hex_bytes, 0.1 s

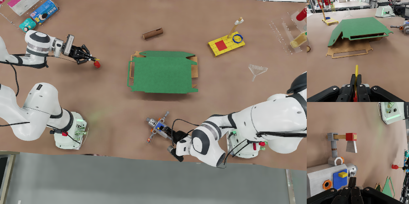R 58 996 121, -65 62 44, -51 -78 36, 0. L -362 1010 553, 89 43 -16, -18 2 -98, 6. Camera 1114, 1 96 26, 100 -1 0

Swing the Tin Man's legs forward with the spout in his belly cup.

8037F8800800800800FFF82C7F07F1800800800FEB
